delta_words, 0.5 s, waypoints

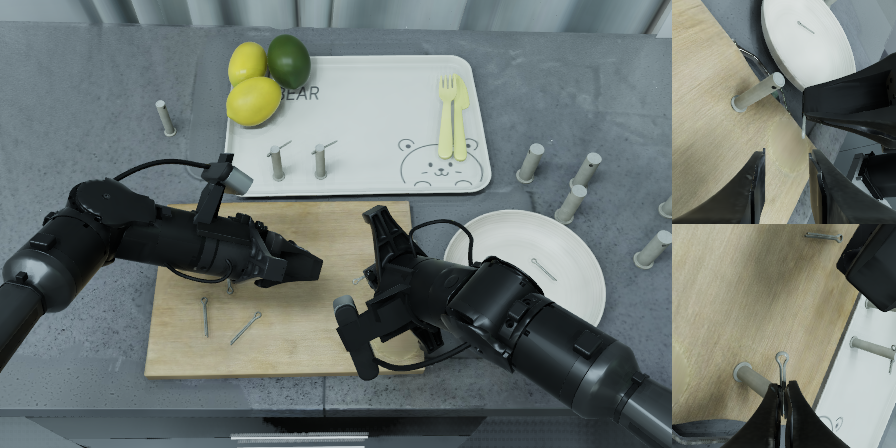R 42 604 295, -34 78 53, -41 -63 66, 2. L -35 585 297, 85 53 6, 46 -68 -57, 19. Camera 705, 0 86 51, 100 1 0

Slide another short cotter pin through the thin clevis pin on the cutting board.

R left 16 up 24 near 1 tipaway 5 ccw 4 tipleft 3 close 2 L right 10 up 7 near 15 tipnear 1 cw 3 tipright 2 close 1
